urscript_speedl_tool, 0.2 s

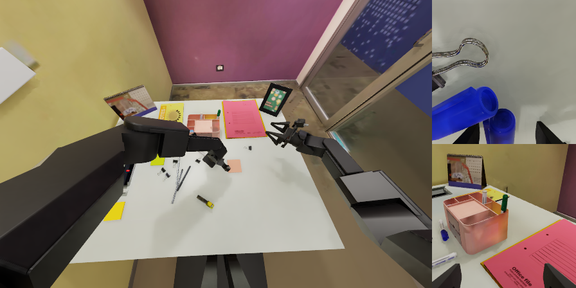R 258 462 349, -82 7 57, 57 0 82, 60. L -39 647 268, -28 94 20, -61 -1 -79, 41. Base. Camera 661, 0 87 50, 100 0 0

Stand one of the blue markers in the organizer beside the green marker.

speedl(in_tool([0.000, 0.000, 0.000, 0.00, 0.00, 0.00]), a=5) # right
rq_move(101) # right
speedl(in_tool([0.003, -0.005, -0.001, 0.02, 0.02, -0.01]), a=5) # left
rq_move(194) # left
set_base([0.000, 0.000, 0.00])
